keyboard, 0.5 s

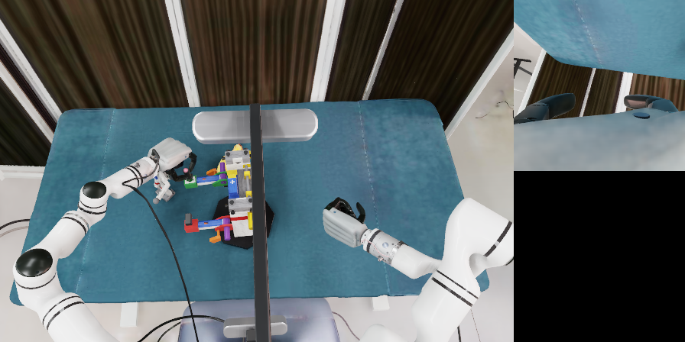R 224 980 452, 29 60 74, -95 24 19, 51, tips -12 91 129, -26 132 150, -24 69 86, -40 74 74, -55 78 62. L -204 1035 575, 29 95 -9, 54 -9 84, 15, tips -13 98 115, 3 115 148, 10 72 83, 28 75 80, 45 79 71. Camera 1238, -1 87 49, 100 1 0

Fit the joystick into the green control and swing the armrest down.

R> z3 L> d1 f1 s1 x15
